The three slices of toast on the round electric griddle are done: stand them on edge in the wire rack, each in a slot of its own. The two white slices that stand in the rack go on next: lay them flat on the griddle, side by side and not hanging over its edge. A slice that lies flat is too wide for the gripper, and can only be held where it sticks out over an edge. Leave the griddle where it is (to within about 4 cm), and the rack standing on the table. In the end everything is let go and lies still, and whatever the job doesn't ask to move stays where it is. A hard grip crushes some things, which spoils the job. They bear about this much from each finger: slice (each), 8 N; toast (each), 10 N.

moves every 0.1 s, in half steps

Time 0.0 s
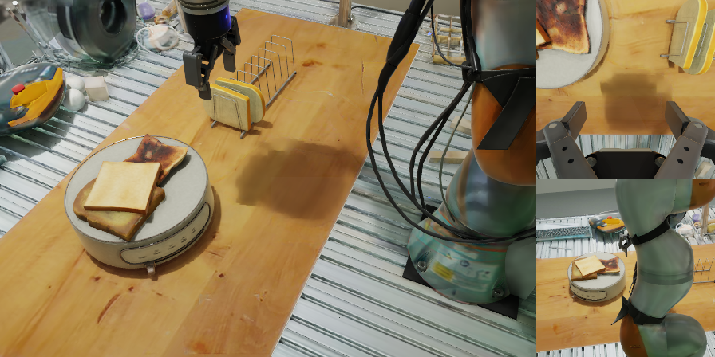C548 R472629424502600500456500410089e555506383

R489500498500498500500e491504504
R454504490502492499500e467512512
R409512477502482499500e435528525
R368524454502476499500e403546532
R344536437502472499500e381564532
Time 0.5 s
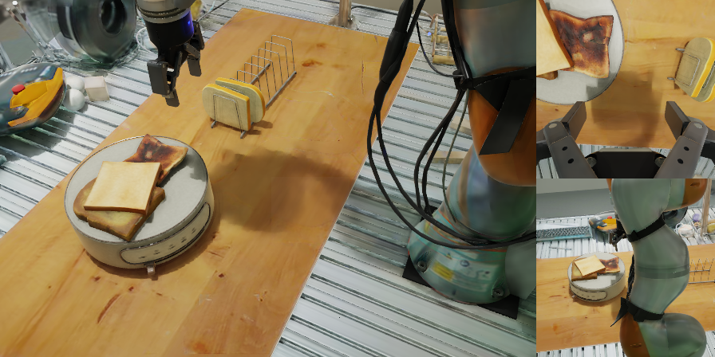C548 R453630420501600503467503406089e542512387

R330548412499470498500e368580526
R330558398497474499500e363594515
R341566390496476501500e370602504
R364570392496480501500e383602495
R392568401496486501500e403596488
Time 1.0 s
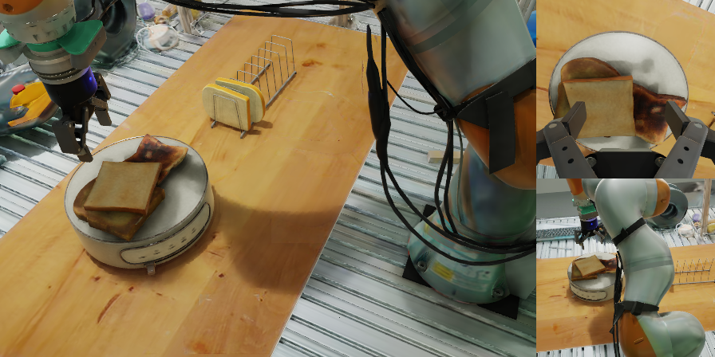C548 R415641397500600502486502401089e514532389

R425558421494490499500e428578486
R456538450496494498500e454552490
R481520479e479524495
R496506493
hold
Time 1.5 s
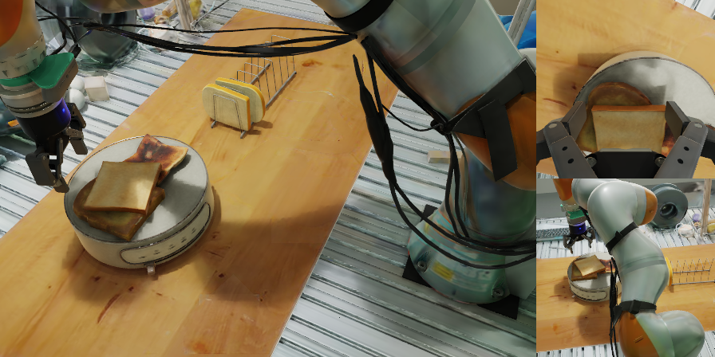C548 R407648388500600500490500400089e505542387

hold
hold
R498512504500500500480
R495522511500500500480
R495528513500498500480
R496532512500500500494
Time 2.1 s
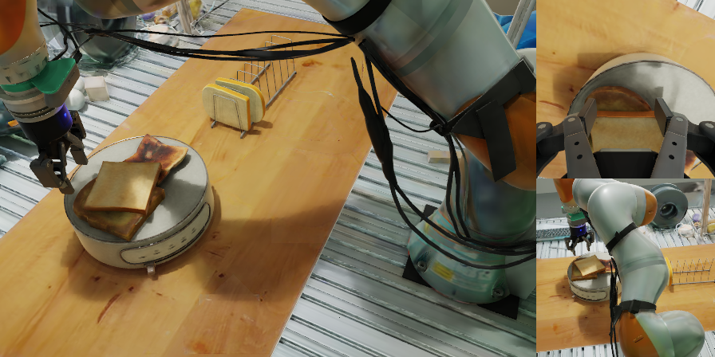C548 R406651389500600500491500400069e504544388

R498532508
R502534506
R503522505
R515512504
R524506503
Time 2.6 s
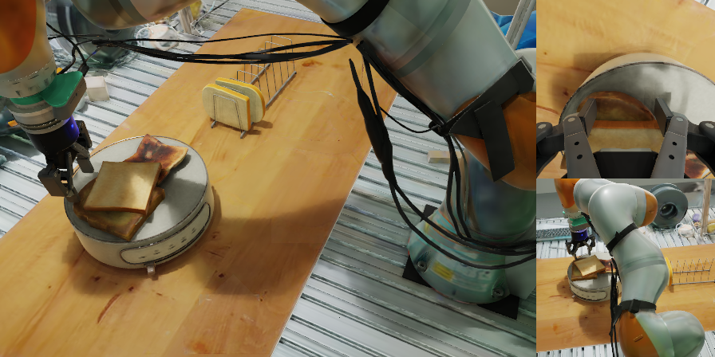C548 R407657389500600499491500400069e504544388

R530498501
R521494503
R518494495501486502500
R520496487501474502500
R518494483500476500500
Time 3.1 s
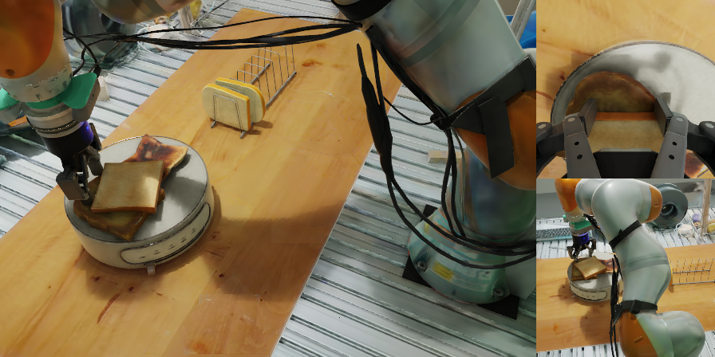C548 R413657387500600500502500400069e509539389

R517494486500476500500
R521496488500472500500
R519496489500476500500
R520494491499476503500
R523496492499472503500
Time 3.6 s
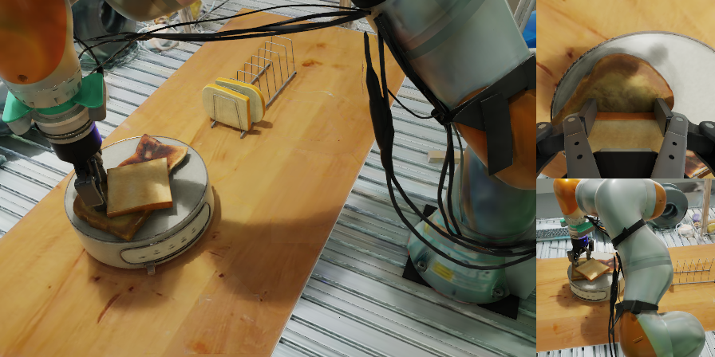C548 R418657384500600500526500403069e512535390

R523494494500476500500
R520494494500476500500
R524496493500472500500
R524496496501476502500
R522494497501476502500
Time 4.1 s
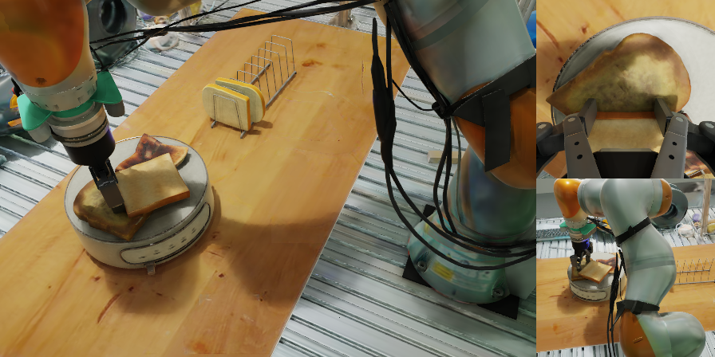C548 R424657382501600500548500412069e517531392

R525494498500472500500
R522496500500476500500
R523496502501476502500
R526496502499472503500
R523494502498476501500
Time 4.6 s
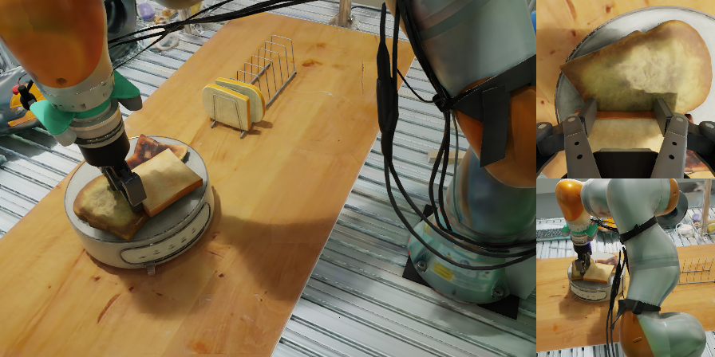C548 R430657381500600500568500426069e521528394

R521496513500490500500
R521498520
R521496524
R520496525
R520496523
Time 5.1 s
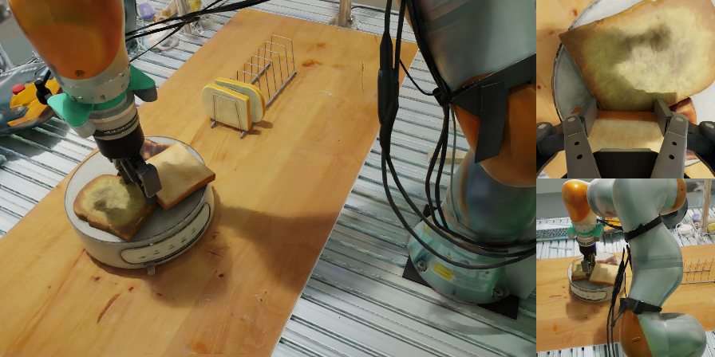C548 R436657386501600500570499428069e526525396

R517496518
R517496518
R518496519
R521496524
R520496525
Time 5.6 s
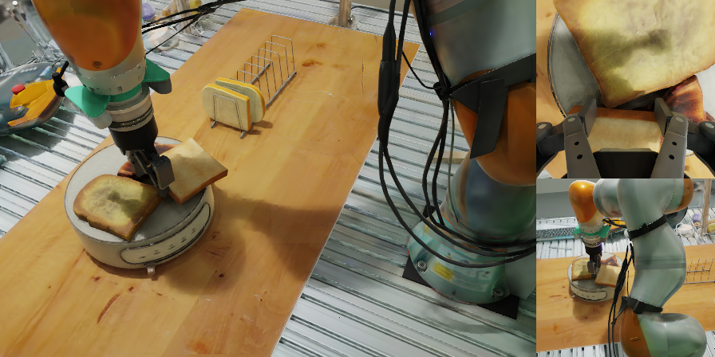C548 R441657390501600500570499428069e530523398

R521496524
R515496519
R506470508
R497444499
R513426515492512503487
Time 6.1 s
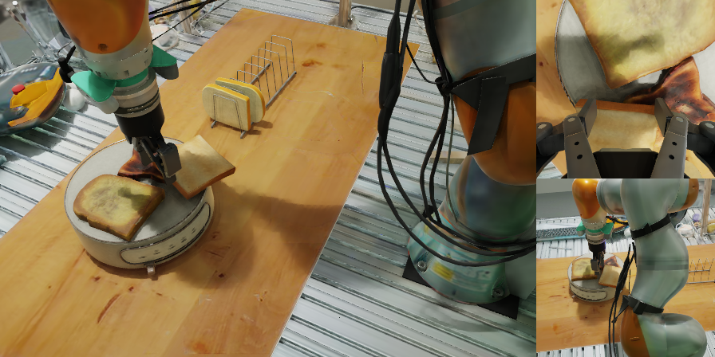C548 R444651392501600498569498427069e535520398

R533422535482524502487
R548422557479528502487
R548424557479528502500
R549424554479528502500
R550426553479528502500
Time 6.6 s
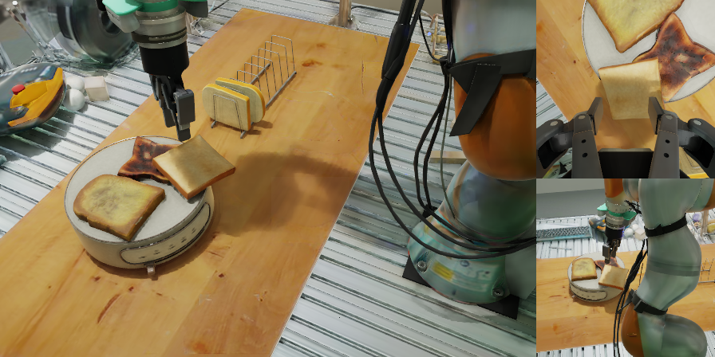C548 R456633401498598478550482415055e551514402

R550426556481530503500
R550426556479530502500
R551426555479528502500
R549426554479528502500
R531456539489518502500
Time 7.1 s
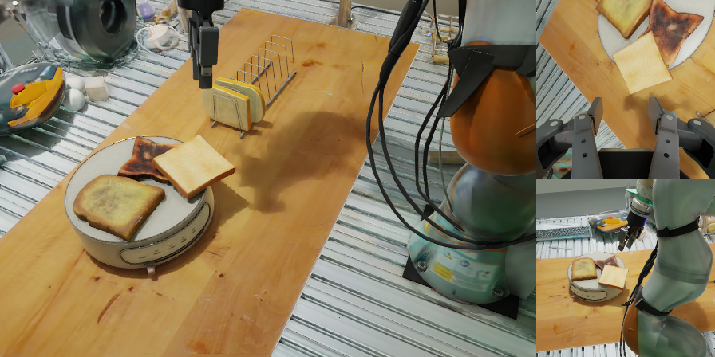C548 R467616411491592461531466411055e563510404

R510486522498508501500
hold
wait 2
R500518500496506501500e501506512
R498564501477522501500e505522550
R501622502455544501500e514550599
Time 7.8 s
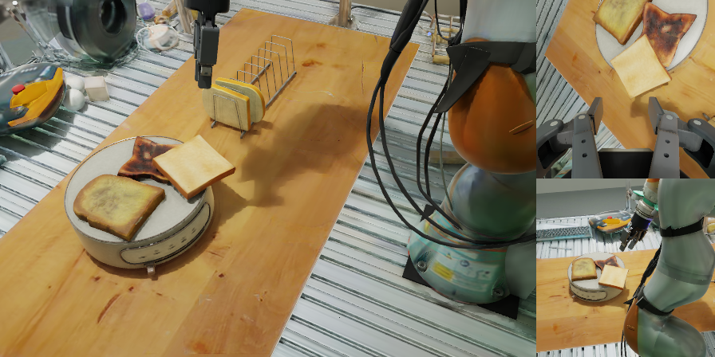C548 R466622413483587454520457412055e567513409

R509660503438564501500e534576639
R517660496427576499500e563598653
R518640495426582497500e587612646
R517610496432578495500e602612622
R516576492442564496500e597598589
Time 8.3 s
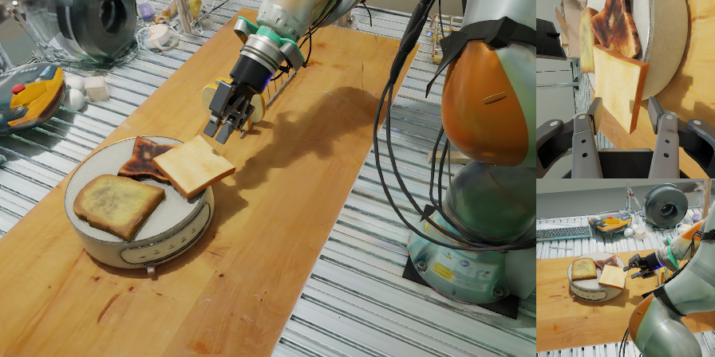C548 R467654414443554438472416454055e582534439

R512542492462540497500e567568553
R507518493484514498500e530532523
R499502496
hold
hold
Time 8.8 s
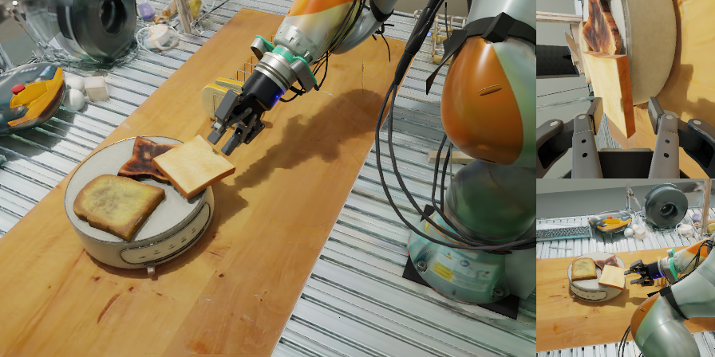C548 R468657413437547439466412467055e589541445

hold
R493504493
R484508484
R480508475
R479508473
R480508475
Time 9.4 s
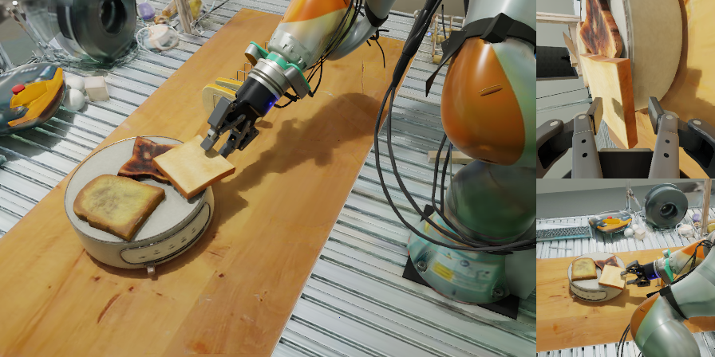C548 R464659410436547439466412467055e587543446

R479508473
R479508473
R486504483
R499474496498498501481
R509444506500498500481
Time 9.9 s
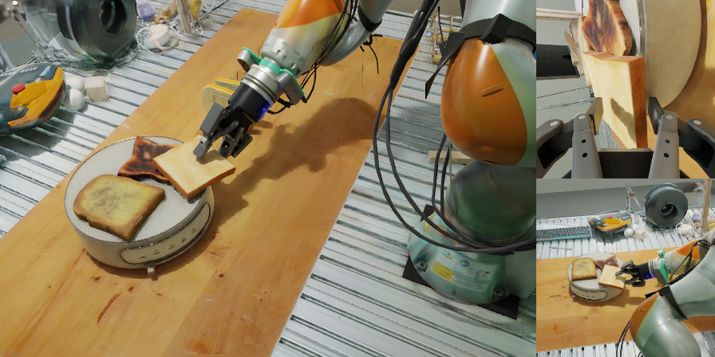C548 R462659406437547438466411468055e585544447

R504436509503500501472
R498440504503500501486
R495454496500500500480
R492464496500500500488
R498474497500500500489
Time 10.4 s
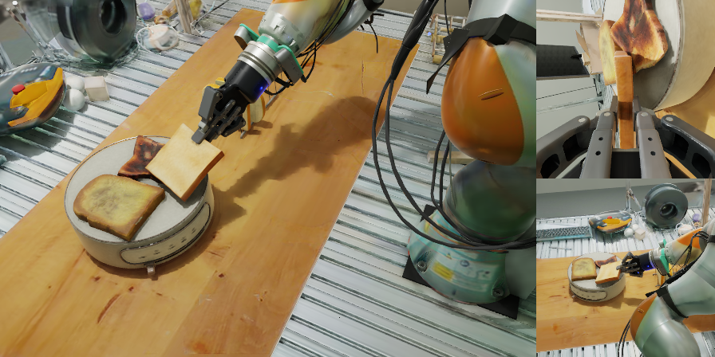C548 R461646406437547438466411468017e587534440

R499480498
R501464502
R502446499
R511436527514496493500
R520434551527492482500
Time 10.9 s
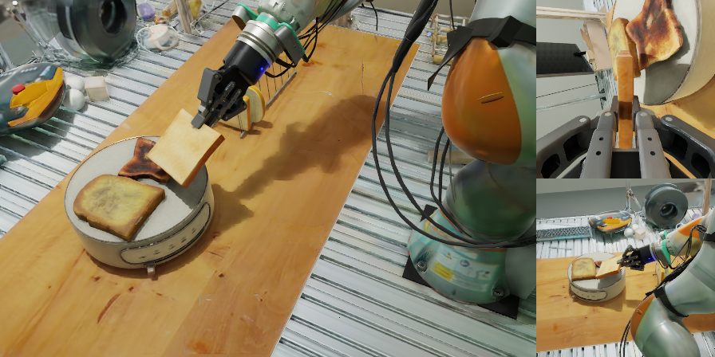C548 R463636408440552438463414464016e587526431

R517430571534492479500
R515430569534492482500
R519430567533490480500
R519428567533490480500
R504452541520494491500
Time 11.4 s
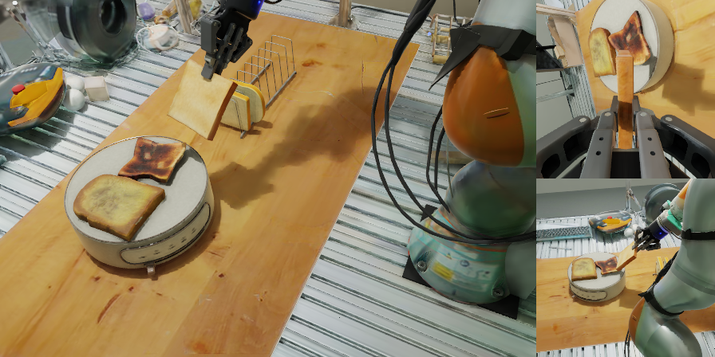C548 R468620424456575451453434441016e581513413

R497480514508500497500
R502500499
hold
hold
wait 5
R502502513503498501500e499502506
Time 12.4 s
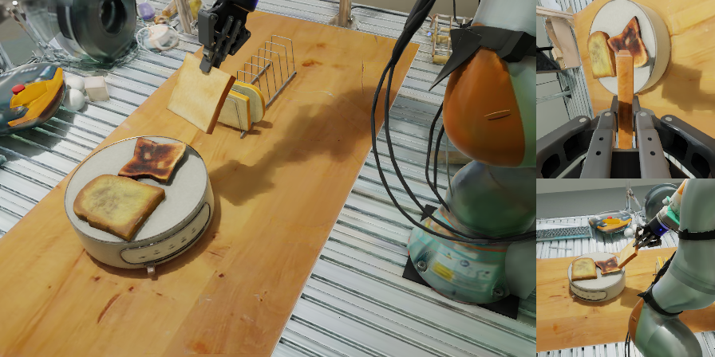C548 R468619425457577452453436440016e580512412

R507506553511496498500e492510517
R515516608519492497500e482520534
R526524656526490492500e470532549
R542534694533490485500e463540559
R555538717537490480500e456548564
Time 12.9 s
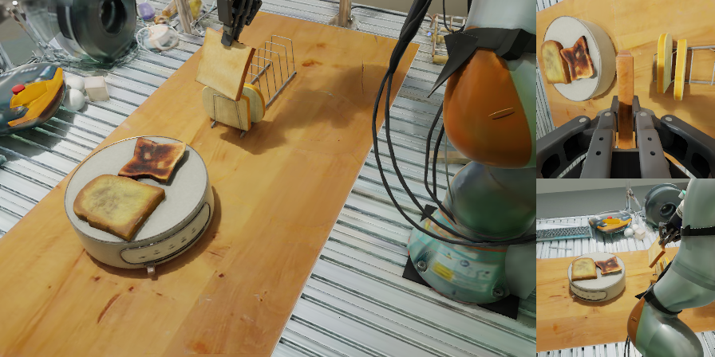C548 R477624460469590469454457422016e575518420

R568538722536492475500e449554564
R581532716535494469500e445556559
R584522696534496468500e445554551
R575512664529498471500e450548541
R559506619520500477500e460540530
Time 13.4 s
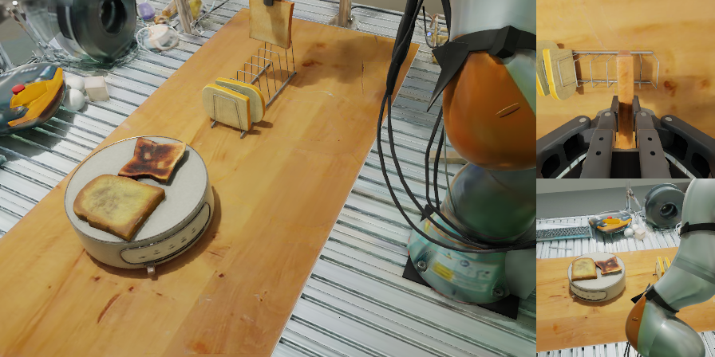C548 R497628505494600495451492413016e564528431

R535504573512500485500e475528520
R511506527504500495500e490514509
R499506506
R498504501
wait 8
R500512500
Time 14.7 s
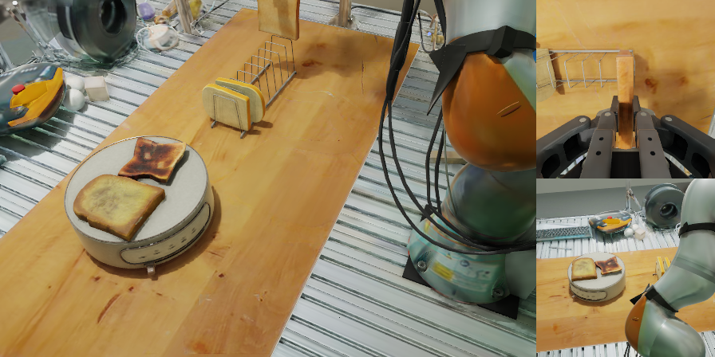C548 R502629514500600500451500413016e560532434

R500524500
R503532498
R506532498
R506532498
R506532498
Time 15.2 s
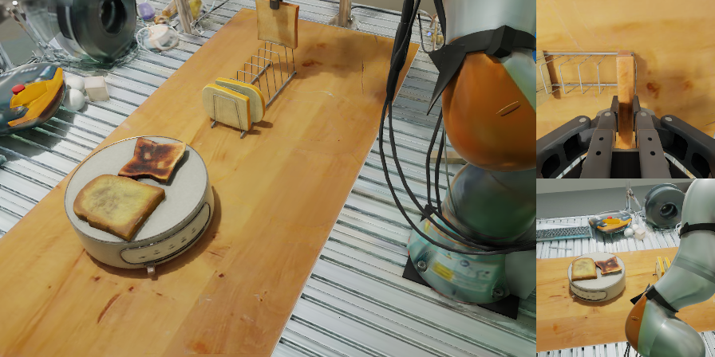C548 R501636514500600500451500413016e561533434

R506522501
R506522501
R506526501
R506532498
R506534498
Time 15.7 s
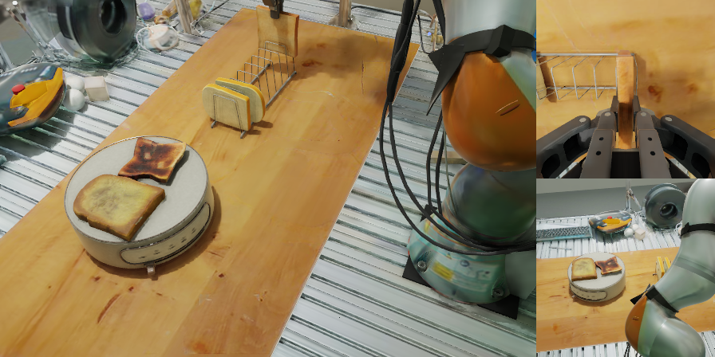C548 R501642514500600500451500413016e560534435

R504534499
R506532498
R507522500
R507522500
R506526501
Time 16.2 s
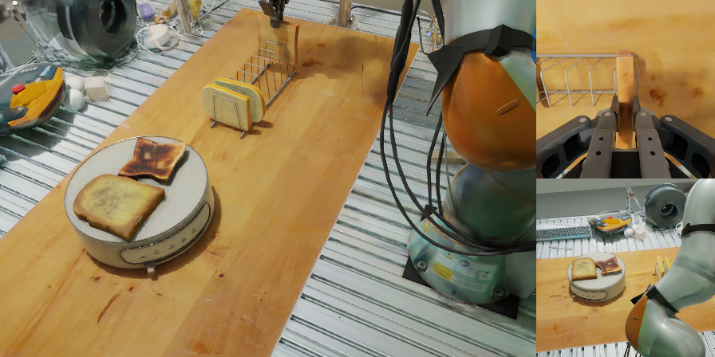C548 R501648514500600500451500413016e560535437

R504532499
R504534499
R506534498
R506532498
R506522498
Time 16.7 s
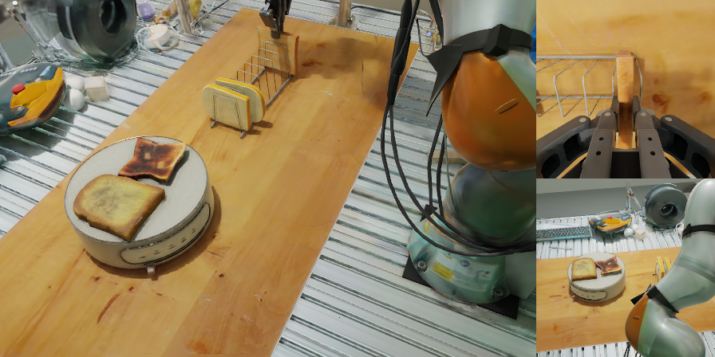C548 R501656514500600500451500413016e560537438

R504510499500500500518
R504500499500500500518
R506468501500500500518
R503440501500500500507
R489432495501492502534
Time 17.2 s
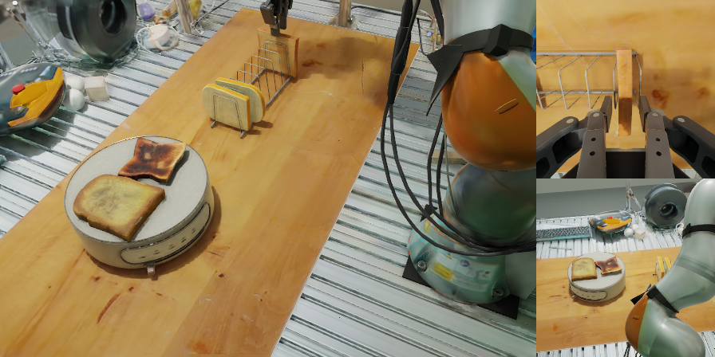C548 R502651514500600499452500412035e560536437

R480444482503482501534
R475456471500478500534
R473456467500478500522
R483472482500488500510
R493484493
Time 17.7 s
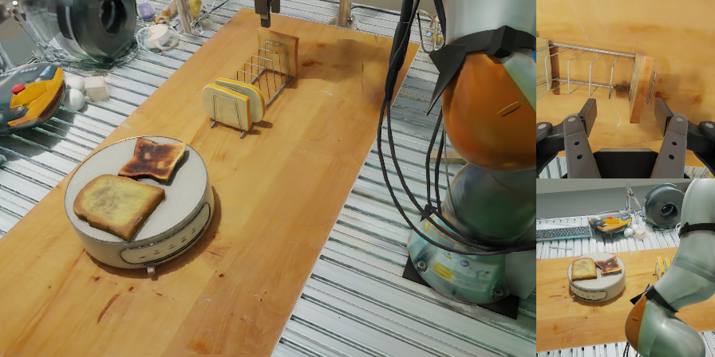C548 R497642509500600500465499406068e560532434

R499494498
hold
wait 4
R482502491e492498496
R435508462500496500500e470502491
R375516418500494500500e443506483
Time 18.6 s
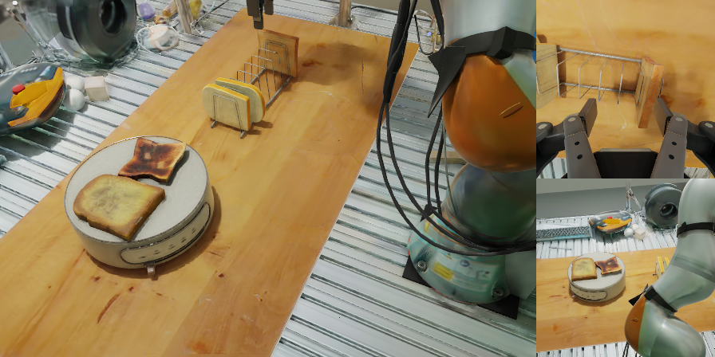C548 R489642504500600500465500406068e556532432

R321524370500490500500e416512472
R290532321500486500500e397516461
R284536284500486500500e387520446
R294538253498484501500e385522433
R381526342497488499500e430516458
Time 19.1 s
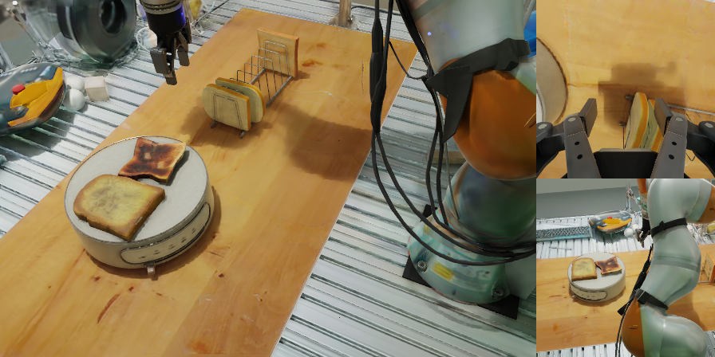C548 R442648458500600500473500404068e532536421

R400524338497488499500e434516453
R396526314500494500500e428518440
R384530264500486500500e420518424
R421526305500488500500e437516436
R460518384497494499500e464510461
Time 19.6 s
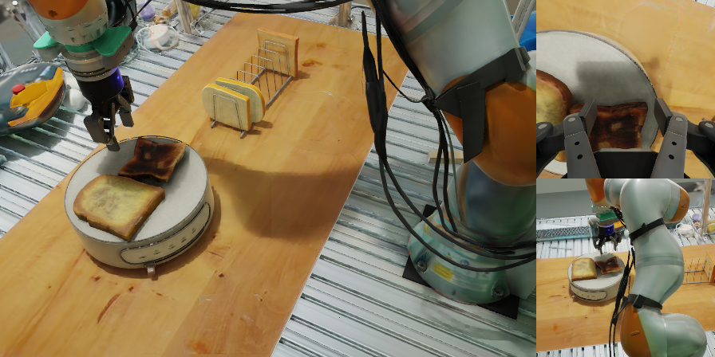C548 R420653415500600500480500402068e517539407

R486510454e485506486
R498506497
R503504505
R502504503
R502504503
R502504503
R502504503
hold
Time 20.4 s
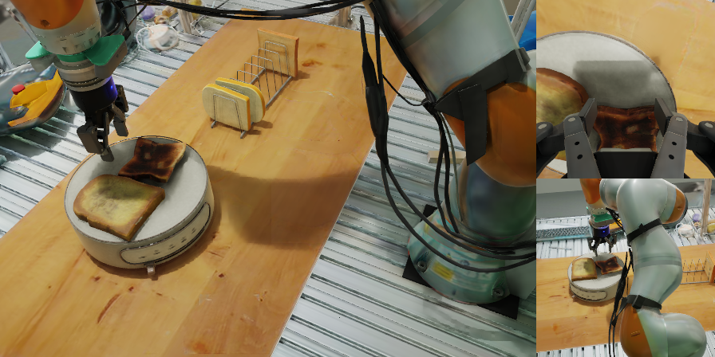C548 R419654412500600499480499402068e515540406

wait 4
R500512500
R500524500
R500532500
R500532500
R500528500
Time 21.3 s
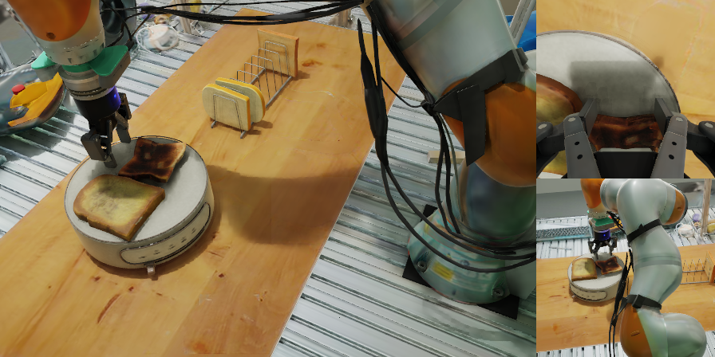C548 R419660412500600499480500402068e515541407

R511518498
R520510494
R523500487501486502500
R518492480501472502500
R514492481500476500500
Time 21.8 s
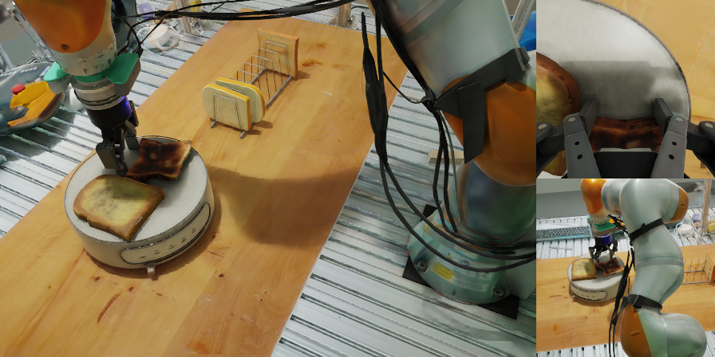C548 R424662410501600500491500400068e517539407

R514492481501476502500
R517494482501470502500
R515492483500476500500
R516494484498476501500
R520494484499470503500
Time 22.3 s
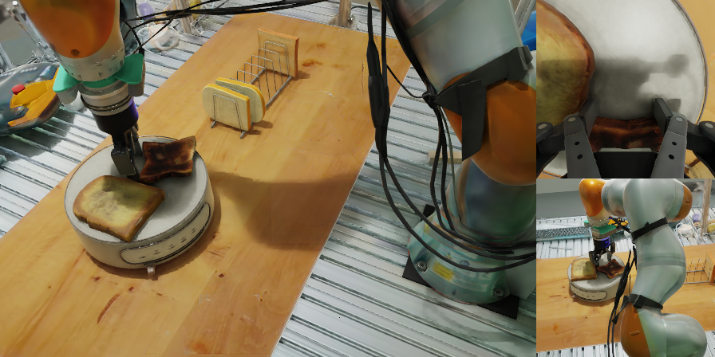C548 R428663406501600500515500401068e521536408

R518494488501476502500
R520492487500476500500
R522494485500472500500
R518494490499478503500
R518492490499476503500
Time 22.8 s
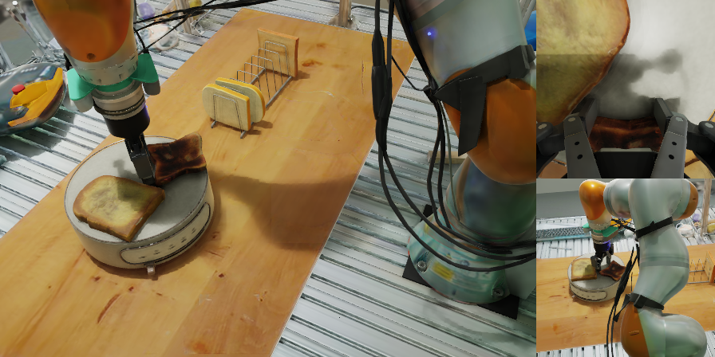C548 R434663403500600500537500407068e525533410

R523492492500470500500
R520494491500476500500
R511494495501490502500
R503494501
R496466498
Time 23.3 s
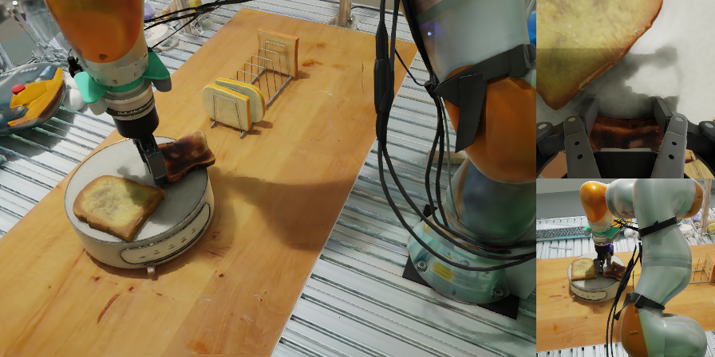C548 R438662402501600500548500412068e529531411

R492442496
R496442501489510505488
R506458506478524507488
R516472520477530506488
R517474518477530506500
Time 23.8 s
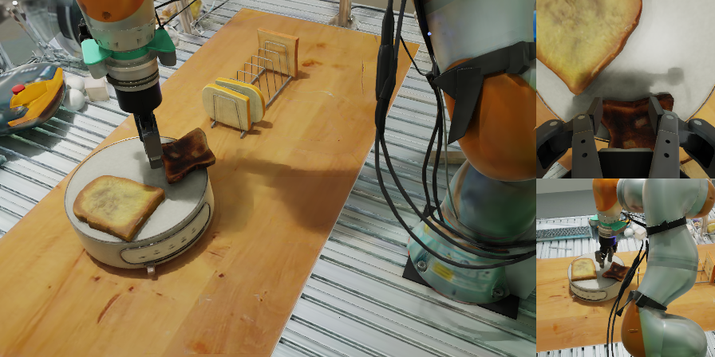C548 R439652403497599486534488407056e536528415

R515472512477528508500
R517472515477530508500
R517472515477530506500
R517472515477528506500
R516472513476528507500
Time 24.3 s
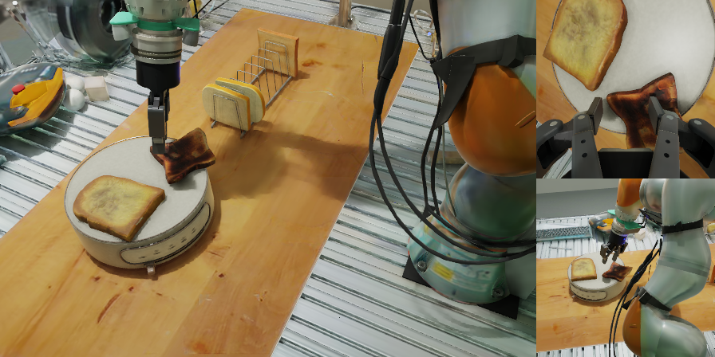C548 R444646405485593467510468406056e550526422

R519474514476530507500
R519474514477530506500
R519474514477530506500
R517474515476530507500
R520476515477528506500
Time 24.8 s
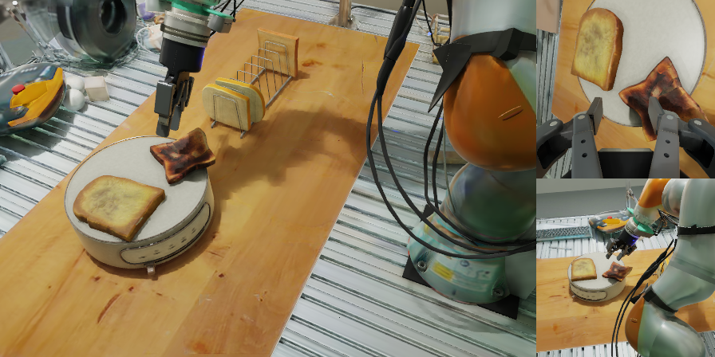C548 R447641407471584454490449414056e563525428

R519476514477528506500
R519474511476530507500
R521476513477530506500
R522476514476530504500
R512484507486516505500
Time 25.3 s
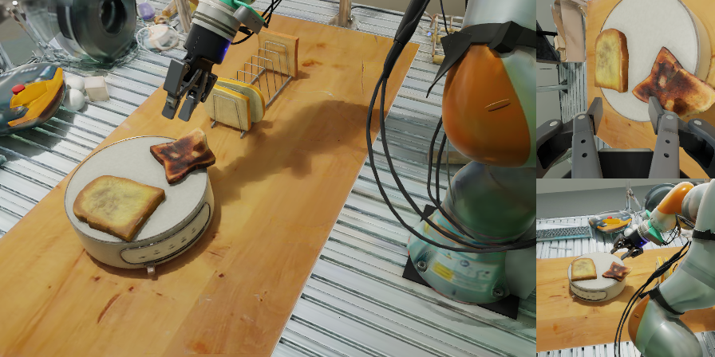C548 R452634410453570446471431434056e578525430

R505496504
R497498495
R498498497
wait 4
R504508502496506501500e508504504
R518528512483518504500e536520524
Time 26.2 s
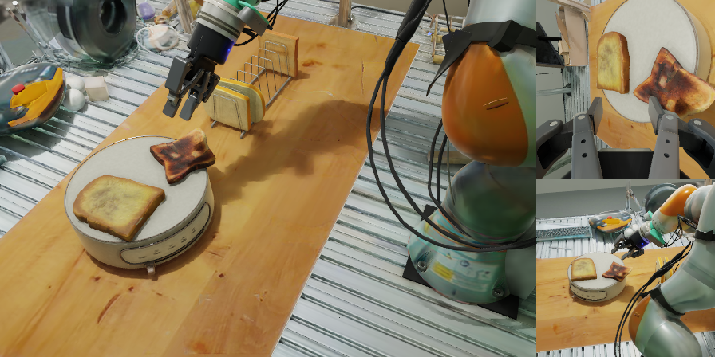C548 R452635411450568446471428437056e582526432

R538552525471534510500e572542543
R556566537462548511500e607558551
R567566535460554508500e620564545
R561554526467548505500e609560530
R544534511478530503500e576542516
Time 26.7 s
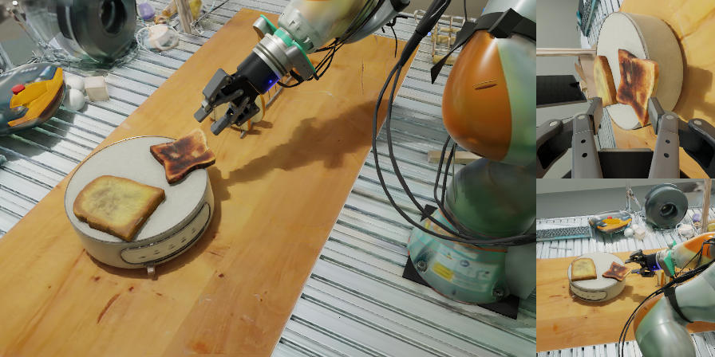C548 R464648419425549455460413473056e603538440

R520512501488512501500e533520506
R504502499
hold
hold
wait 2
R499512498
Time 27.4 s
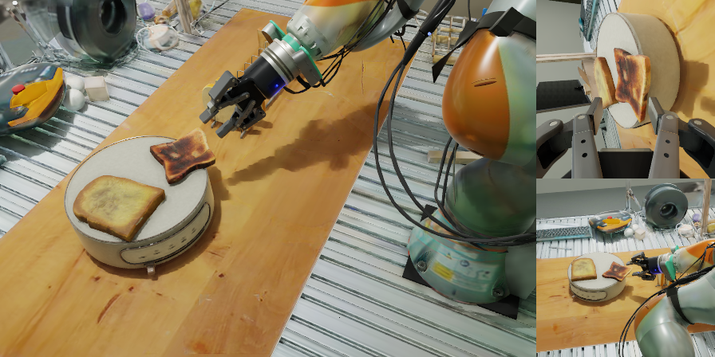C548 R465649419423547456459412477056e607540441

R496524498
R496530493
R494532492
R494532494
R494528494
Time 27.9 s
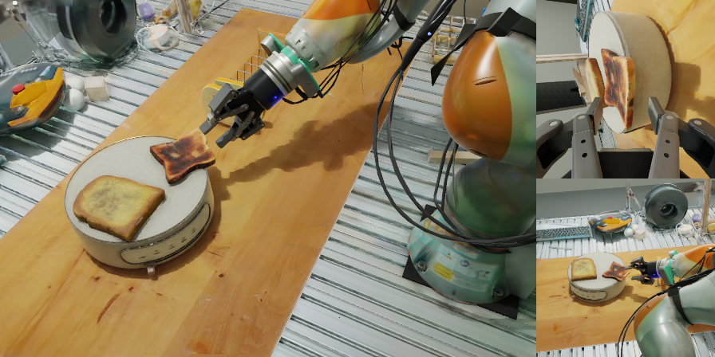C548 R464656418423547456459412477056e606546445

R486520490
R478514486
R474512484
R473510482
R473510482
